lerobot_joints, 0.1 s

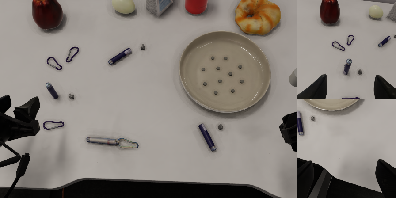R joints 22 58 -40 -2 57 0, 197 -239 192, 30 9 -95, 35 -93 3, 72. L joints -15 49 -3 -10 -11 -1, 228 262 138, 81 -15 -56, -8 -99 15, 53. Camera -9 -8 715, 41 5 -91, 7 -100 -2
{"right_j1.pos": 21.6, "right_j2.pos": 57.8, "right_j3.pos": -39.9, "right_j4.pos": -2.0, "right_j5.pos": 56.8, "right_j6.pos": 0.2, "right_grip.pos": 72, "left_j1.pos": -15.2, "left_j2.pos": 49.2, "left_j3.pos": -2.5, "left_j4.pos": -9.5, "left_j5.pos": -10.8, "left_j6.pos": -1.4, "left_grip.pos": 53}

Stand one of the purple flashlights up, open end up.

{"right_j1.pos": 23.2, "right_j2.pos": 65.5, "right_j3.pos": -43.5, "right_j4.pos": -1.2, "right_j5.pos": 57.3, "right_j6.pos": -0.9, "right_grip.pos": 66, "left_j1.pos": -27.3, "left_j2.pos": 65.2, "left_j3.pos": -2.0, "left_j4.pos": -33.4, "left_j5.pos": -29.0, "left_j6.pos": 10.8, "left_grip.pos": 47}
